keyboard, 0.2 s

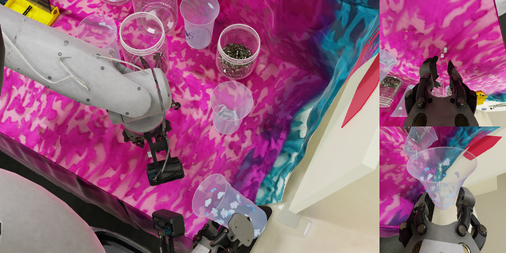R 83 833 101, 57 12 81, 55 -79 -27, 69. L -88 895 270, 0 100 -1, -96 0 -28, 21. Camera 946, 0 95 32, 100 0 0

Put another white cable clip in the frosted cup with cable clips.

R> x41 L> a1 w1
